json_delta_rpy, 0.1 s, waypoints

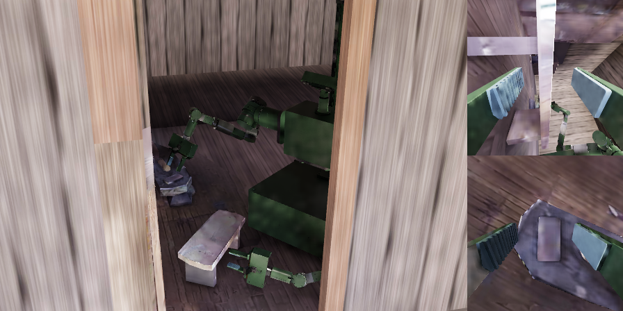R 228 -748 190, 49 -12 -87, -11 -99 7, 72. L 574 -83 123, 33 -94 12, -5 11 99, 62. Base. Camera 2024 1117 1512, -69 -57 -44, -63 77 0

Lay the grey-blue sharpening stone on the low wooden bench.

{"right": {"position": {"x": -14.7, "y": -9.5, "z": 0.9}, "rotation": {"roll": 4.0, "pitch": 0.9, "yaw": -0.8}, "grip": 0.85}, "left": {"position": {"x": 0.2, "y": 0.3, "z": -0.5}, "rotation": {"roll": -0.1, "pitch": -0.3, "yaw": -0.1}}}
